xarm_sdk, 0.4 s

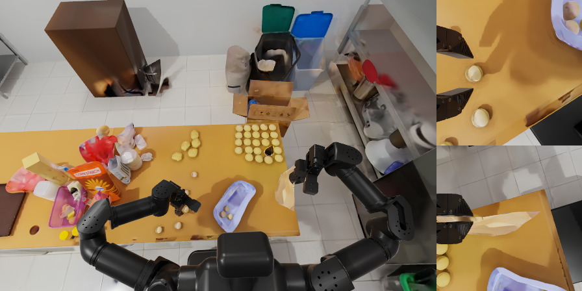R 393 -312 240, 0 0 -100, 27 96 0, 9. L 329 247 51, 0 0 -100, -83 56 0, 52. Camera 53 54 1228, 49 0 -87, -4 -100 -2
right.set_servo_cartesian([393.0, -312.2, 239.8, -179.9, 0.1, 164.2])
right.set_gripper_position(69)
left.set_servo_cartesian([329.2, 247.0, 51.1, -179.7, 0.0, -124.0])
left.set_gripper_position(414)

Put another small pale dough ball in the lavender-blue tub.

right.set_servo_cartesian([393.0, -312.0, 239.9, -179.9, 0.1, 164.3])
right.set_gripper_position(0)
left.set_servo_cartesian([327.9, 247.4, 21.3, -180.1, 0.0, -124.1])
left.set_gripper_position(392)
